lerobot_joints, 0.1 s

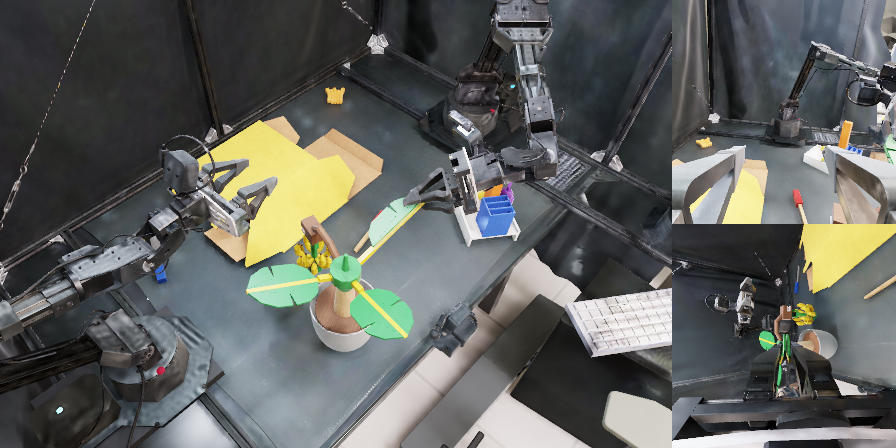R joints 45 22 -8 107 -81 2, -185 17 261, 62 71 -33, -8 -37 -93, 8. L joints 3 -56 70 -1 -16 -3, 12 176 305, 4 -100 1, -99 -3 10, 63. Camera -510 512 918, 45 -44 -78, -71 -71 0
{"right_j1.pos": 44.9, "right_j2.pos": 22.2, "right_j3.pos": -7.6, "right_j4.pos": 107.4, "right_j5.pos": -81.4, "right_j6.pos": 1.9, "right_grip.pos": 13, "left_j1.pos": 3.4, "left_j2.pos": -55.6, "left_j3.pos": 70.4, "left_j4.pos": -0.9, "left_j5.pos": -15.9, "left_j6.pos": -3.4, "left_grip.pos": 100}

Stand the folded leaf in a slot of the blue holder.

{"right_j1.pos": 46.0, "right_j2.pos": 21.4, "right_j3.pos": -6.9, "right_j4.pos": 107.5, "right_j5.pos": -83.0, "right_j6.pos": 2.1, "right_grip.pos": 0, "left_j1.pos": 3.4, "left_j2.pos": -55.6, "left_j3.pos": 70.4, "left_j4.pos": -0.9, "left_j5.pos": -15.9, "left_j6.pos": -3.4, "left_grip.pos": 100}
